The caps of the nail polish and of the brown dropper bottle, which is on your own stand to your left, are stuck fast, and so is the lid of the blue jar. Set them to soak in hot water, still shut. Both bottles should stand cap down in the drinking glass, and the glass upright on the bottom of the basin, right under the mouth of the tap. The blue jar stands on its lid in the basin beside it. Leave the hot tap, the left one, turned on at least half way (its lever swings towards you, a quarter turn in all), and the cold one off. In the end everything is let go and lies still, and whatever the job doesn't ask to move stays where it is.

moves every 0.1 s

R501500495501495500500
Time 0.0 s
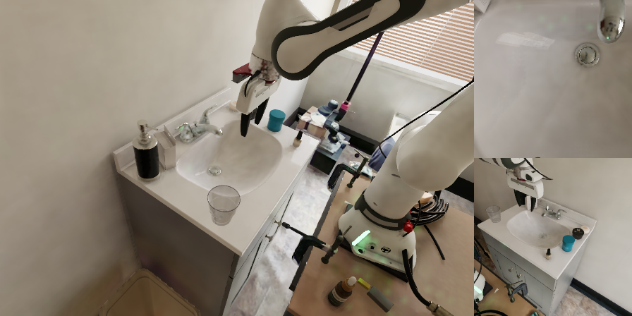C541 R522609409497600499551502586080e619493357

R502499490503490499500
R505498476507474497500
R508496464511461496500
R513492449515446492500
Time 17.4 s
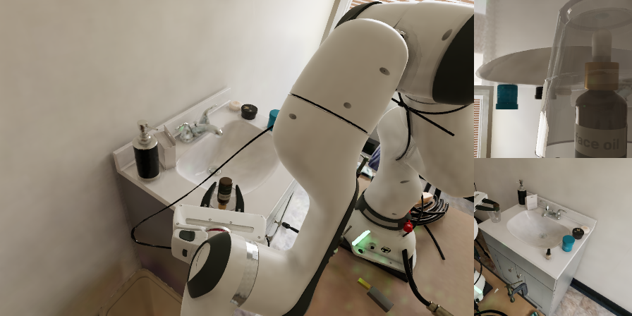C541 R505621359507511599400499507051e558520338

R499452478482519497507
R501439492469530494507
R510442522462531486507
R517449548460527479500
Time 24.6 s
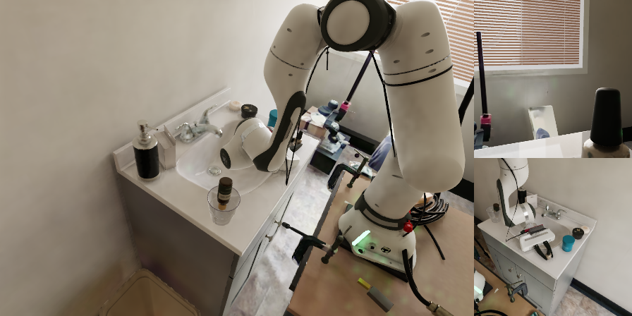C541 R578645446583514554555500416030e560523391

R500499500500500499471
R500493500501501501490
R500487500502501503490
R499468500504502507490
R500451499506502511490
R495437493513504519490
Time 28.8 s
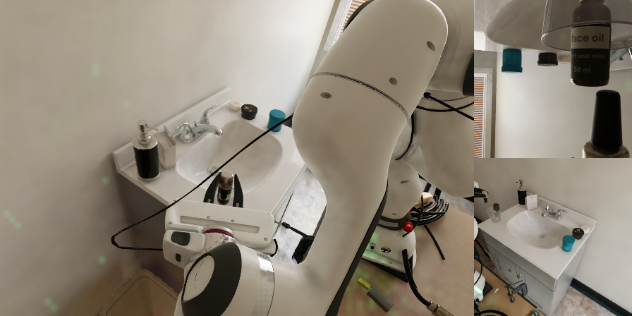C541 R505602350508503600400500508029e561518336

hold
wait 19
R499505500500500500490
R500510500501500500490
R501524500502500500490
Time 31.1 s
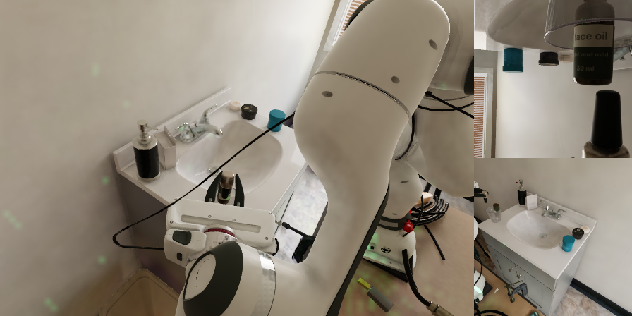C541 R506602351508503600400501508029e561518336

R501536500504500500490
R501547500504500501490
R501552501504501501490
R498549500504501502490
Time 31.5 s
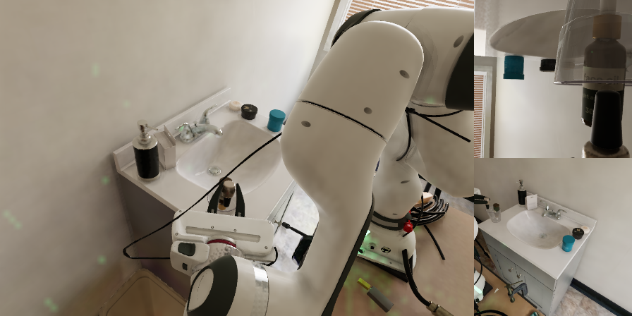C541 R508613352508501600400502508029e557522334

R496543499503501502490
R493532497502501502490
R492524496
R492515495501500503490
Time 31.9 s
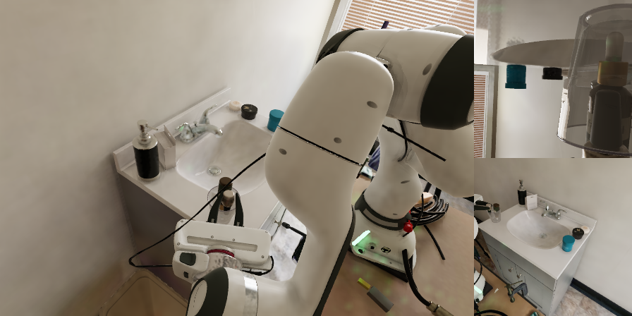C541 R508621352508499600400503508029e554528333

R492510496501500503490
R493508496501500503490
R493507497501500503490
R494507497
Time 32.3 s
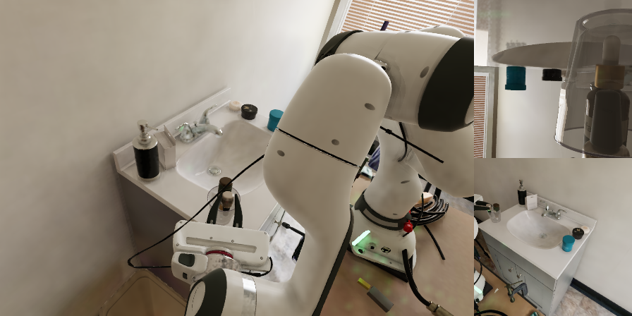C541 R508621352509500600400502509029e553529332

R494508497
R495507497
R496506498
R497503499
